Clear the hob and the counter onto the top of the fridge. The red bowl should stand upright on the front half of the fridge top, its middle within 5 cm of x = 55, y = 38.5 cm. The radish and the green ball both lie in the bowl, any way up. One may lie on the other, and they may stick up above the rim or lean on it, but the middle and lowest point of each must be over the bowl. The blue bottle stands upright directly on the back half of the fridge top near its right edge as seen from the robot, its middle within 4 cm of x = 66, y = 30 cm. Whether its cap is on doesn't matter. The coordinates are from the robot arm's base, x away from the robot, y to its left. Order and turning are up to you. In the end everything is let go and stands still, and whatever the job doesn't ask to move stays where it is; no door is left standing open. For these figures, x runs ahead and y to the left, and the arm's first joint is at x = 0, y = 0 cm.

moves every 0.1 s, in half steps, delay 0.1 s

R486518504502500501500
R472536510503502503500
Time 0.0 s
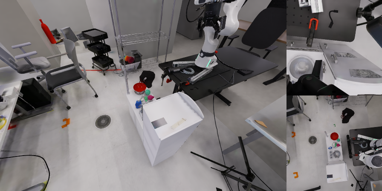C548 R598562420521597491552481417088e674484505

R453558514507502504500
R441570521508502507500
R435576525508502507500
R433578524508500507500
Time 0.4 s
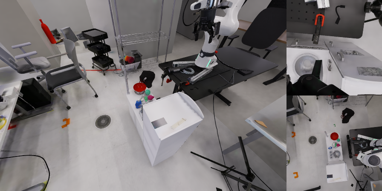C548 R593570421519598493551484415088e671483502

R433576524509500505500
R435574525509498505500
R433574524508498507500
R433574524508498507500
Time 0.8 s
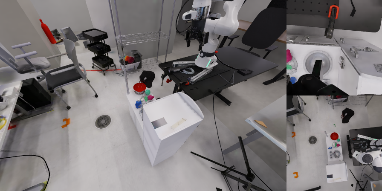C548 R584581424516599497550489414088e665481497

R433574524508500507500
R435574525509500505500
R436574523511500506500
R434576522511500506500
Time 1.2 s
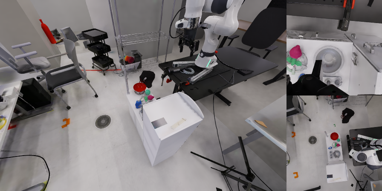C548 R575592427512599500549494413088e657479492

R434576522508500507500
R432576520508500507500
R432574520508502507500
R432574520511502506500
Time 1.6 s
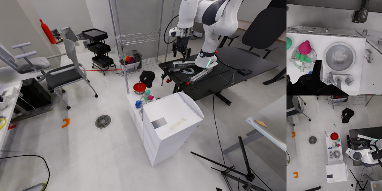C548 R566604430509600504550499413088e647479486

R431572519511504506500
R429572519511504506500
R427572516511506506500
R425574517508506507500
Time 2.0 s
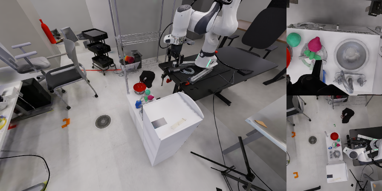C548 R558615434506599509549505413088e636481482

R425576516508506507500
R427578518508504507500
R429578519511504506500
R429578519511504506500
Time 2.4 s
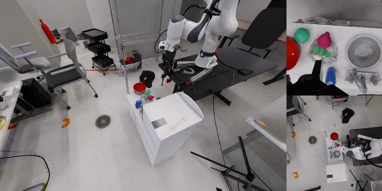C548 R550626437503599512547510412088e625484477

R427578516510504508500
R427580518510504508500
R429582519510504508500
R431582519510504508500
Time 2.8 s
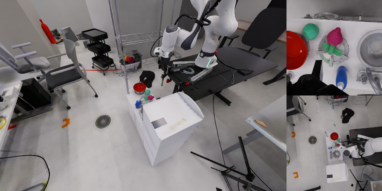C548 R541637440500599517546515412088e613490473

R431582517510504508495
R432582516510504508495
R434582516510504509491
R434584516510504509495
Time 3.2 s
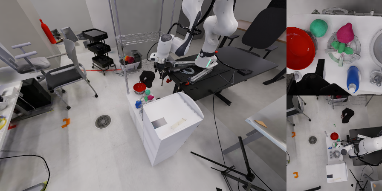C548 R534649444498598520544519412082e603498469

R435584519511504510491
R434586521511504510495
R432586520511502510491
R432586520511502510495
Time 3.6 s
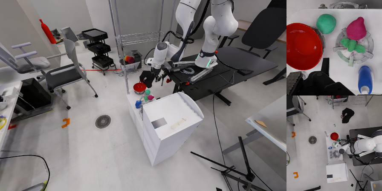C548 R527661448495597524542524412072e595507464

R434586521511502510491
R434586521511502510495
R434588522511502510491
R434588522511502510494
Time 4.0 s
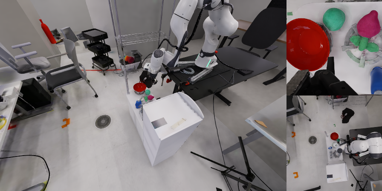C548 R520673451493596528540529413062e588518460

R436588523511502510489
R436590523511502510493
R438590524511502512489
R438588524511502512494
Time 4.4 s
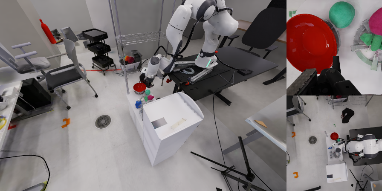C548 R514685456491594532537533413051e583530456

R448566517510500509495
R453558514510500509495
R456548511508500509495
R458542512508500509500
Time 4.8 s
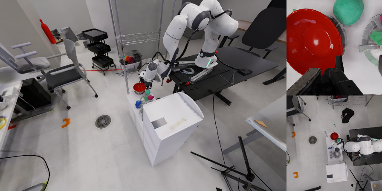C548 R509695459489593535536537414043e580541454

R466530508506500508500
R468528506506500506500
R470524507506500506500
R473524506506500506500
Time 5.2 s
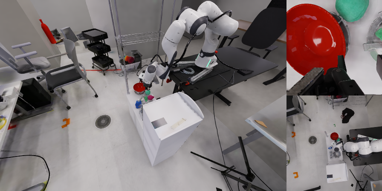C548 R506700460487592537535539415041e579546454

R476522509506500506500
R479518508504500506500
R479516506504500506495
R479516506504500506495
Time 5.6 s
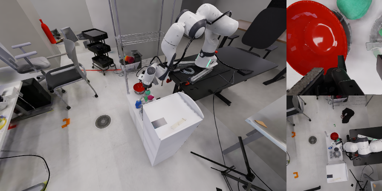C548 R504703461486592538534540415040e578550453

R479518506504500506500
R482514505505500504500
R484510503
R484506503
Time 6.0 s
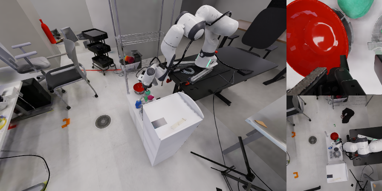C548 R503705462486591538534541415035e578552453

R486502504
R488500504
R492500504
R497500503
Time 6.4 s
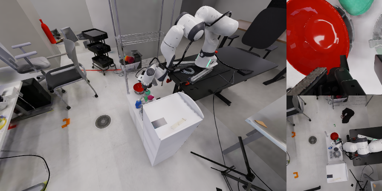C548 R502705462485591539534542416035e578553453

hold
hold
hold
hold
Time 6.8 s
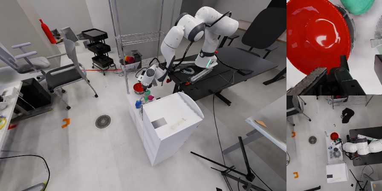C548 R501706462485590540534543416035e578554453

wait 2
R497518510
R492536518
R486558529497500501500
R482570534
R481560525
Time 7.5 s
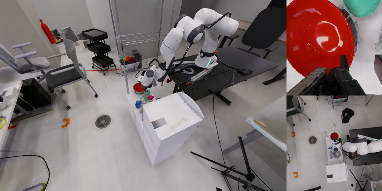C548 R501709465485590541534544417035e578558453

R479558518493500502500
R479550512493498502500
R480546508493498502500
R482542505493498502500
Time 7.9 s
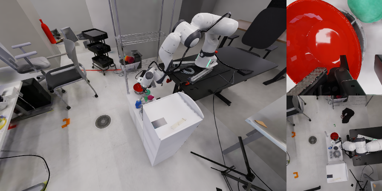C548 R500717470485589542533545417035e577566456

R484536503493498502500
R485532501493498502500
R487528502493498502500
R487522500491498501500
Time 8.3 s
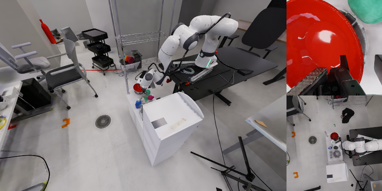C548 R499721471484589542533545417035e576570457

R489522501492498499500
R489522503494498500500
R489522501494498500500
R492518498494498500500
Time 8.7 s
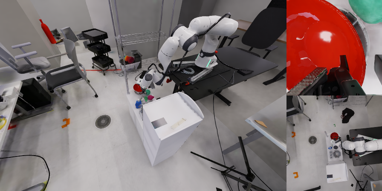C548 R498723472484589542532545417035e576572458

R492514498494498500500
R495510496494498500500
R494506498494498500500
R494506498494498500464
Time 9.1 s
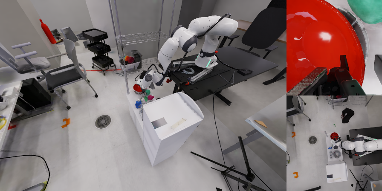C548 R498724472484589542533545417035e576574459

R494506498494498500464
R496506499494498498466
R498506499494500498477
R499504497496500499486
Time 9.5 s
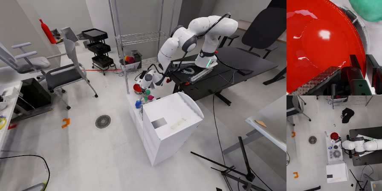C548 R497724472483590540533544416010e576574459

R502504494496500499494
R504504493499500497494
R504504493499500497494
R504502493
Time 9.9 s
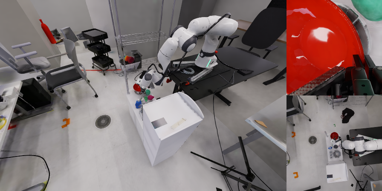C548 R497725472483590539533543416006e576574460

R504502495
R505502497
R504502499
R504502499
R504502499
R504502499
R504502499
R504502499
R504502499
R504502499
R504502499
R504476499
R503450499
R505406491
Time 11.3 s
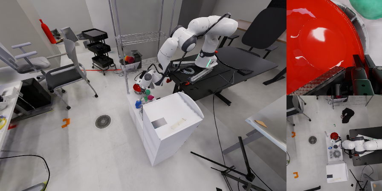C548 R496725471483591539533542416006e576573460

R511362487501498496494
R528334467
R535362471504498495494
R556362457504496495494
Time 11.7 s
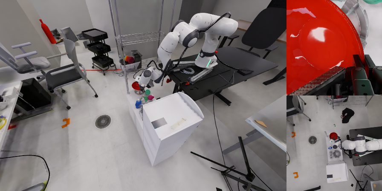C548 R493712467482591537534541415006e576563458

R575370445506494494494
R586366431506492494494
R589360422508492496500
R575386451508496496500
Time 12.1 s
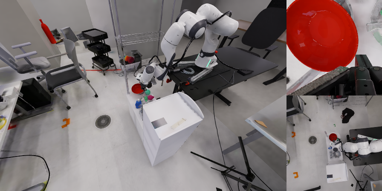C548 R498698455482592535538540417000e579548452

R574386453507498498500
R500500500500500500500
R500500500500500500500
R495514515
